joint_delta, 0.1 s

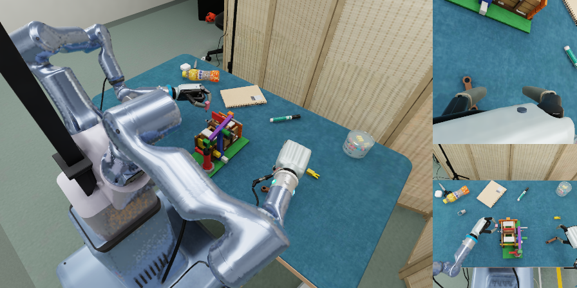R joints -4 -78 40 -82 -120 50 17, 376 -323 165, 29 49 -82, 89 18 43, 48, tips -6 62 135, -4 131 142, -12 86 85, -30 85 81, -49 91 78. L joints -53 -92 -1 -94 53 70 -24, 411 39 167, 3 -95 -31, 100 3 -1, 14, tips -8 75 133, -6 115 139, 5 86 86, 23 87 81, 41 93 79. Camera -130 -521 780, 49 47 -73, 68 -73 0

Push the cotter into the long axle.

R500500500500500500500505t500501500i500500500m500500500 L515475499509519516484486t500500500r500500500
